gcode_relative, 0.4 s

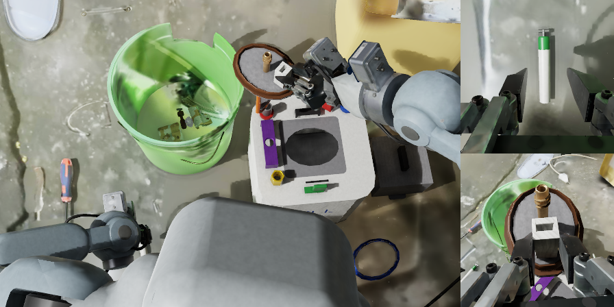R 452 -8 558, 39 66 -65, 86 -51 -1, 22. L 202 268 97, 15 5 -99, 36 -93 1, 38. Camera -5 9 1450, 32 5 -95, 16 -99 0

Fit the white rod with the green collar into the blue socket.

T1 G91 G1 X0.0 Y0.0 Z0.0 A0.0 B0.0 C0.0 S0.0
T2 G91 G1 X-3.9 Y-0.5 Z-6.2 A0.5 B1.1 C0.4 S37.9
